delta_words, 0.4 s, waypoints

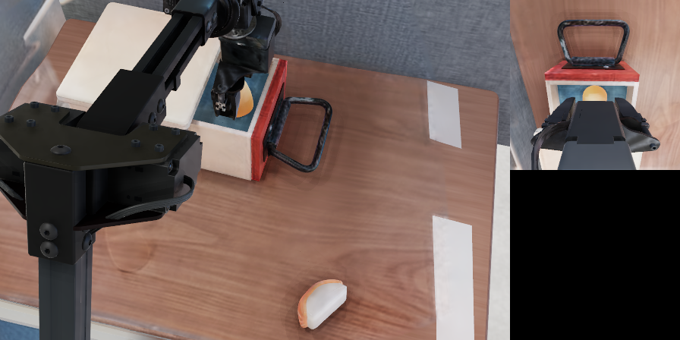R -21 520 429, 0 100 1, -27 1 -96, 49. Camera 612, 0 85 53, 100 0 0

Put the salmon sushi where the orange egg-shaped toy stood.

R right 1 up 35 near 7 tipnear 1 ccw 5 open 2
